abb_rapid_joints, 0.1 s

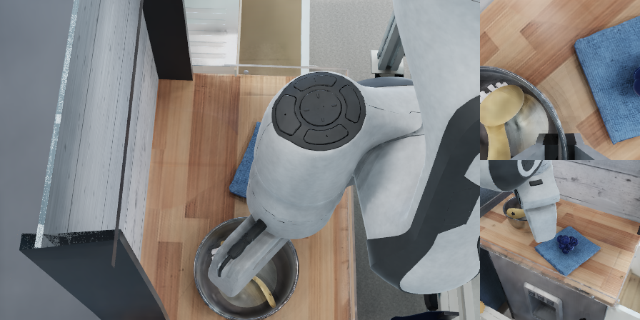R joints -5 18 13 -162 -3 184 95, 354 70 41, 6 8 -99, -64 -76 -10, 2. Camera 387 279 798, 2 -37 -93, -100 -5 0
MoveAbsJ [-5.4,18.2,12.9,-162.3,-3.0,184.1,94.5], vmax, fine, tool0;
g_MoveTo 2.4;

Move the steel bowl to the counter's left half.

MoveAbsJ [-5.3,18.2,12.9,-162.3,-2.9,184.1,94.6], vmax, fine, tool0;
g_MoveTo 0.0;
